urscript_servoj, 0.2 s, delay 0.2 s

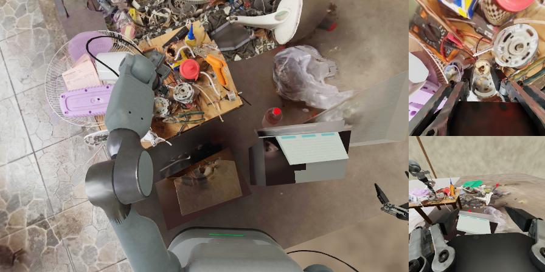R joints -126 54 120 121 66 -33 -55, 303 -450 261, 89 36 -27, 38 -93 1, 101. L joints 114 78 -31 -67 -125 39 40, 626 279 55, 14 -9 -99, -50 -87 1, 36. Camera 278 107 1055, 17 0 -99, 2 -100 0
servoj([-2.1980, 0.9505, 2.0906, 2.1074, 1.1447, -0.5785, -0.9580]) # right
rq_move(0) # right
servoj([1.9953, 1.3589, -0.5338, -1.1611, -2.1814, 0.6813, 0.6916]) # left
rq_move(165) # left

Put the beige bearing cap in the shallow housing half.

servoj([1.9570, 1.3458, -0.5011, -1.1907, -1.9559, 0.4776, 0.8683]) # left
rq_move(255) # left
